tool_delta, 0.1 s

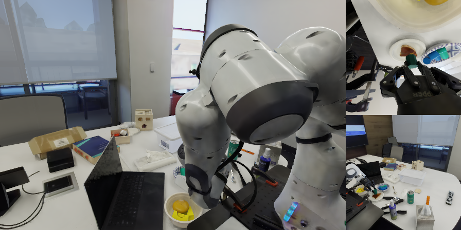R 182 582 701, 36 79 50, -75 -7 66, 38. Camera 656, 1 35 94, 100 -4 0

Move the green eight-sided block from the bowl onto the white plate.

R507491514503502501462
